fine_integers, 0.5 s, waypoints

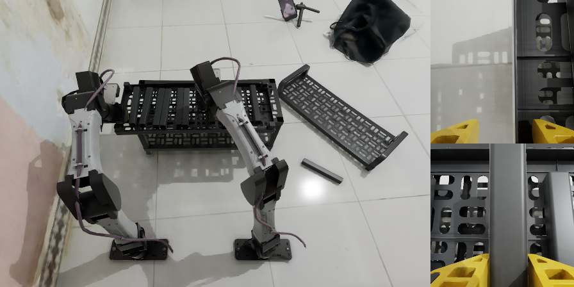R 448 -33 289, 65 2 -76, 4 -100 1, 22. L 411 304 246, 52 2 -86, 3 -100 0, 35. Camera -117 -35 940, 51 -1 -86, 0 -100 2
44825,-3316,28898,-29451,-644,-10849,2233,41136,30376,24640,-30177,-446,-8417,3463

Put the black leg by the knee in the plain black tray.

44884,-3492,25104,-29397,-357,-11333,1878,41288,30345,24627,-30173,-430,-8493,3356
